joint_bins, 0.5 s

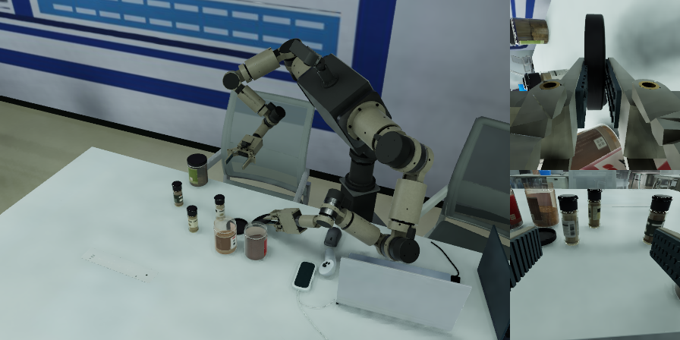R joints 7 80 118 110 130 91 129, 407 -123 114, 74 65 -17, 66 -75 0, 74. L joints 25 61 105 105 102 78 124, 384 212 73, 30 -80 -52, -23 47 -85, 12. Camera 927 1531 1276, -29 -77 -56, -94 35 0

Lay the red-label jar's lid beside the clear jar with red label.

128 128 128 128 128 128 128 255 129 127 127 129 128 128 133 0
